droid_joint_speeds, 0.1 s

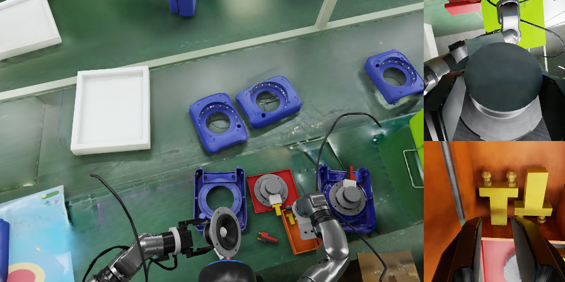R joints -63 -58 56 32 -89 -72 17, 285 -270 42, 10 -13 -99, -10 98 -14, 22. L joints -89 108 -66 -44 95 -10 39, 190 29 302, 18 -92 -35, 97 11 20, 52. Camera 47 34 1167, 42 -2 -91, -6 -100 0

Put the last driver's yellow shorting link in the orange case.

[-0.23, -0.44, -0.32, -0.40, 0.97, -0.58, 0.87, 0.75, 0.00, 0.00, 0.00, 0.00, 0.00, 0.00, 0.00, 0.87]
